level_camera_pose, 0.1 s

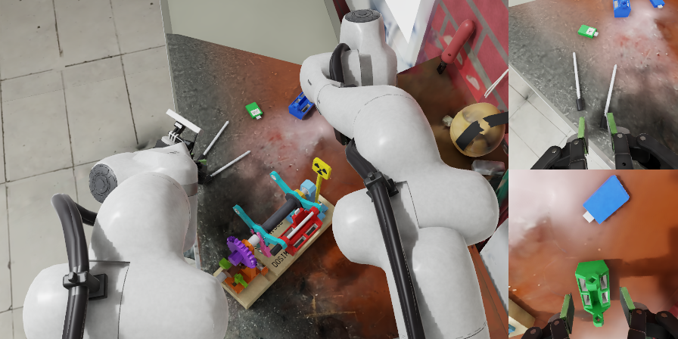R 251 1152 762, 13 97 -22, 86 0 50, 61. L -131 1114 689, 36 73 58, 86 -2 -51, 28. Camera 1208, 0 86 51, 100 0 0
R563788441513597478586500550061 L467778422536573558586498449028

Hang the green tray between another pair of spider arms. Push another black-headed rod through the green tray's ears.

L466784426535573559586499450028
